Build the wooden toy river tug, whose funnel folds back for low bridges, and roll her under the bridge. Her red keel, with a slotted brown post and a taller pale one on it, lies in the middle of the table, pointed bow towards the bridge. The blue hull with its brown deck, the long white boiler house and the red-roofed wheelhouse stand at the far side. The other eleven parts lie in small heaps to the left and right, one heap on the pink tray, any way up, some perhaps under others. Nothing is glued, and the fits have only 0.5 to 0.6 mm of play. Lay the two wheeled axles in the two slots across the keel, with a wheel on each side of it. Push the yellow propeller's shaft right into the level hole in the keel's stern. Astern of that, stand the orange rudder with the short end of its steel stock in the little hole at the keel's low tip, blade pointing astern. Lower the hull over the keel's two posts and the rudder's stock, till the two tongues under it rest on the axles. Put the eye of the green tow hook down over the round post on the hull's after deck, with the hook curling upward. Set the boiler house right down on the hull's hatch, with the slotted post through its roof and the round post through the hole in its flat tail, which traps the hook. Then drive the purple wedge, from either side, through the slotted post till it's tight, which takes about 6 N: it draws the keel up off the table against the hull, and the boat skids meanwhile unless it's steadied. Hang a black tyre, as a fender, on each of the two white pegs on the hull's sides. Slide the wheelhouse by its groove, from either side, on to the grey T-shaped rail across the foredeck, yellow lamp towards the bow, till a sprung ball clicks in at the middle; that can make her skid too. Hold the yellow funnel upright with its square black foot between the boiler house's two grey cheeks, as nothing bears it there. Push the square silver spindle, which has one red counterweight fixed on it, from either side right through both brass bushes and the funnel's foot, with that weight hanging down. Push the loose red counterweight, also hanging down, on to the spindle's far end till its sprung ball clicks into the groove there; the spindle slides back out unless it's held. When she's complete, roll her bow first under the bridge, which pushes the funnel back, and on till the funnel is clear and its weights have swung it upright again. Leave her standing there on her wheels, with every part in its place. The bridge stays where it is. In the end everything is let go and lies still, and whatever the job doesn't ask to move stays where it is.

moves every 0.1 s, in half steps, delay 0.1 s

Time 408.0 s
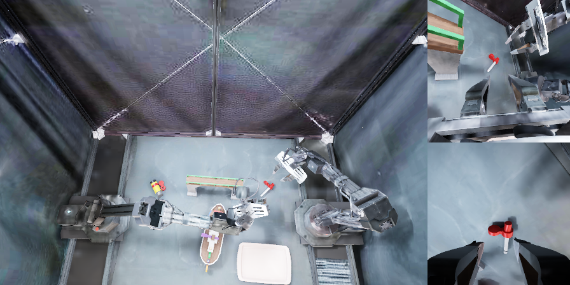C564 R579796353469595497433480572036 L556792325554555564579441484043

R503524490484508500500 L507508488513508506500
R503522490484508500500 L507498485509506502500
R503522490484508500500 L508488483507506501500
R502522488482508501500 L509486486506506499500
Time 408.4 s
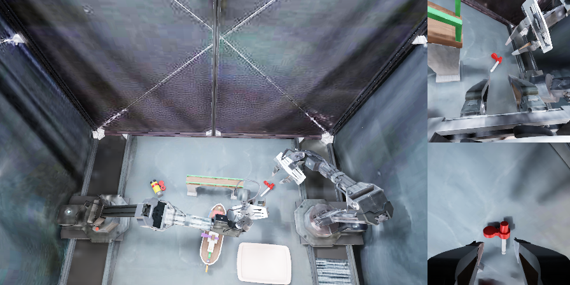C564 R579800351468594490436486575036 L556796326552555565581445481043

R502522491483508502500 L510484485506506499500
R501520493484508500500 L510486485506506499500
R501518493484506500500 L507486485504506501500
R501512496490504500500 L506488487
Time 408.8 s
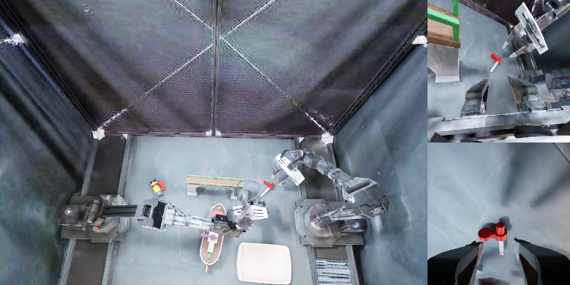C564 R578803350468593483438492578036 L556796325553554566581445479043

R503508500494504501500 L503492493
R503504500 L501494498
R503504500
R506504499
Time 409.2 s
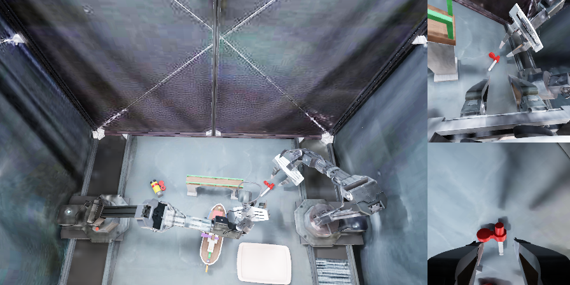C564 R578804349468593481438494578036 L557795324554553565581446478043

R506504499
R504504498
R503504497
R501502496
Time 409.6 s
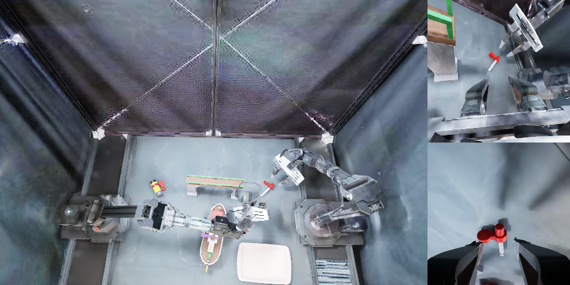C564 R579804350467593481439494579036 L557795324554553565581446477043

hold
R503502497
hold
R497516495498492499500
R493530492498484499500
R489538491498486499500
R483538489500490500500
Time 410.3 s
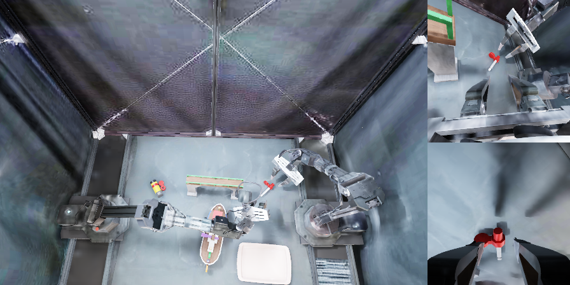C564 R578807349468592479436496576036 L557795324554553565581446477043

R486530489
R489524488
R495514491
R498508490
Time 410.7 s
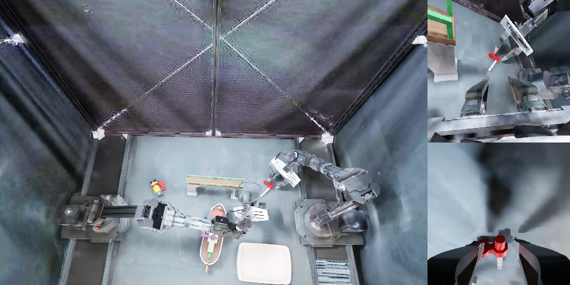C564 R576812349469592478434495575036 L557795324554553565581446477043

R498504493
R498502493
R498502493498498499464
R498502493498498499464
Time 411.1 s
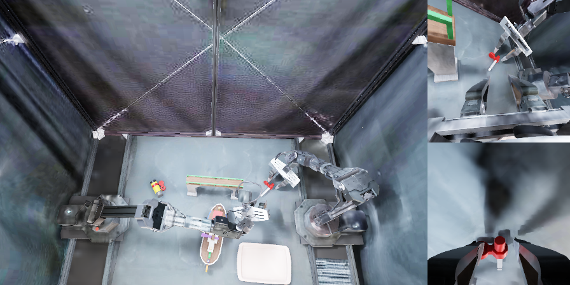C564 R576812348469592478434495575029 L557795324554553565581446477043

R498502493500498500479
R498502496500500500488
R500502497500500500488
R500502497500500500488
R500482497
R500462497
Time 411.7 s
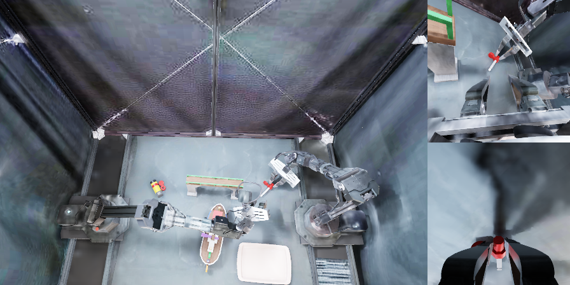C564 R576812348469592478433495574014 L557795324554553565581446477043

R500446500
R499438507
R496454512
R497472513
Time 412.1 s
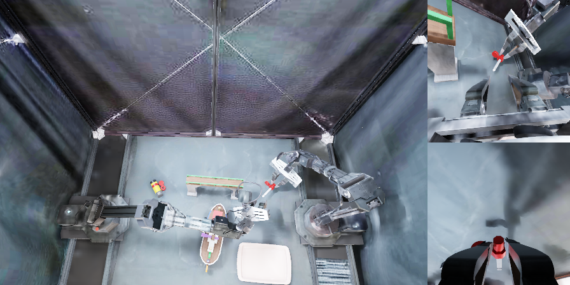C564 R577805346470592476433497574014 L557795324554553565581446477043

R496486515
R496488515
R496488515
R496490515
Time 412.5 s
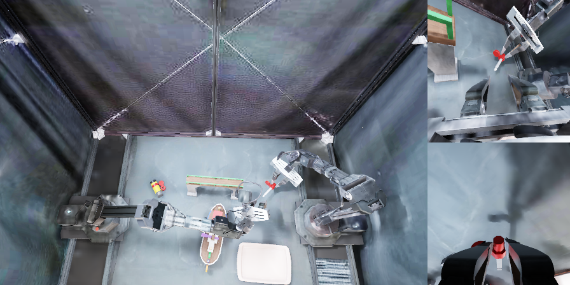C564 R577804346470592476433497574014 L557795324554553565581446477043

R497492513
R499496507
R499496504
R501498506
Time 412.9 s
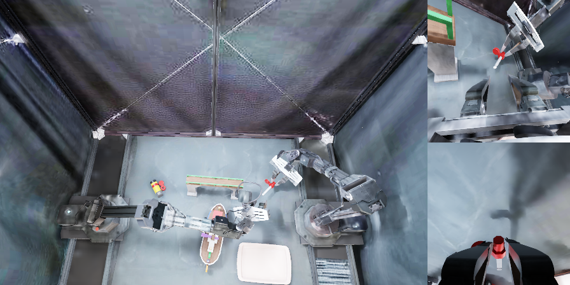C564 R576803347469592477433495574014 L557795324554553565581446477043

hold
hold
hold
hold
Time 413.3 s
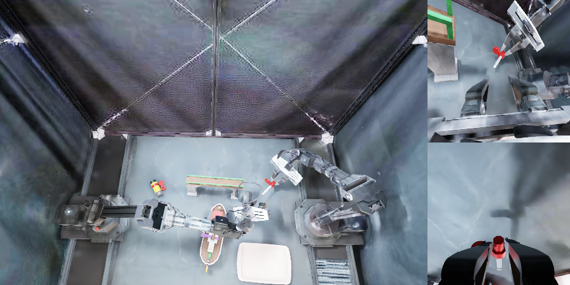C564 R576802348469592478433495574014 L557795324554553565581446477043

hold
R490500487492502501490 L490474490500502497500
R480500474485506503490 L479448481500504497500
R477502471485506503490 L480438476
R474502466482506503490 L478432467498506496500
R471502459479506504490 L473432463498508496500
